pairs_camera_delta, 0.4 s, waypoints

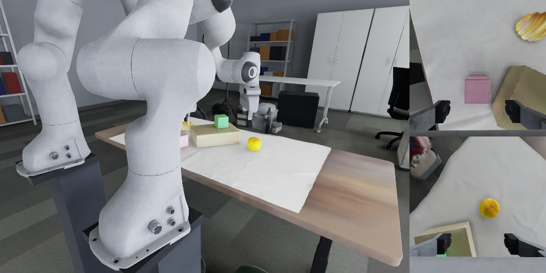R 207 -106 1074, 0 93 36, 7 35 -93, 77. L -129 -77 1088, 0 93 36, 76 -23 60, 77. Camera 455, 0 -93 -36

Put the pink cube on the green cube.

R: position x=+34 y=+46 z=-22 rotation rx=+0.4 ry=+4.3 rz=+1.8 grip=+1 | L: position x=-1 y=-1 z=+1 rotation rx=-0.1 ry=-0.1 rz=-0.1 grip=+1
